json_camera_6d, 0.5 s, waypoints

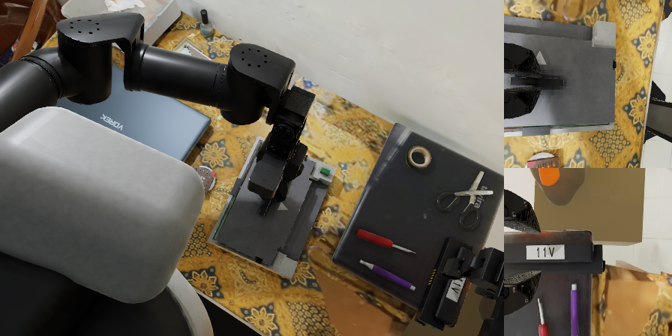R 392 212 837, 0 31 95, -88 -45 15, 51. L 36 61 947, -14 61 78, -91 -39 14, 11. Camera 977, 0 -32 -95
{"right": {"position": [0.392, 0.212, 0.837], "rotation": [-0.471, 0.837, -0.277, -0.882, -0.447, 0.149], "gripper": 0.051}, "left": {"position": [0.036, 0.061, 0.947], "rotation": [-0.386, 0.690, -0.612, -0.911, -0.389, 0.136], "gripper": 0.011}}

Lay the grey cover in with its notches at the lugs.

{"right": {"position": [0.392, 0.214, 0.839], "rotation": [-0.472, 0.835, -0.282, -0.881, -0.447, 0.152], "gripper": 0.050}, "left": {"position": [0.037, 0.058, 0.945], "rotation": [-0.388, 0.692, -0.609, -0.911, -0.388, 0.140], "gripper": 0.000}}
